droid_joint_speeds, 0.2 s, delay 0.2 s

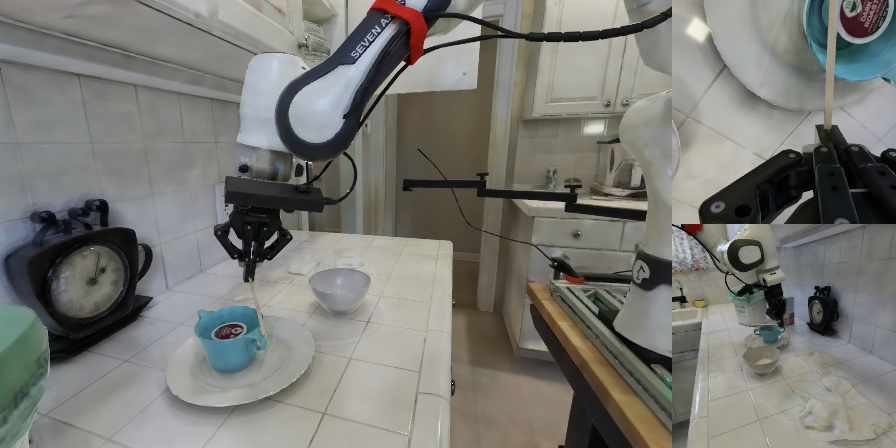R joints 15 28 -7 -109 3 149 63, 681 101 111, 22 1 -98, 81 56 18, 5. Camera 414 579 324, 22 -95 -24, -97 -22 -2

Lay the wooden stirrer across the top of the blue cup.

[-0.11, 0.42, 0.07, 0.80, 0.08, -0.99, -0.03, 1.00]
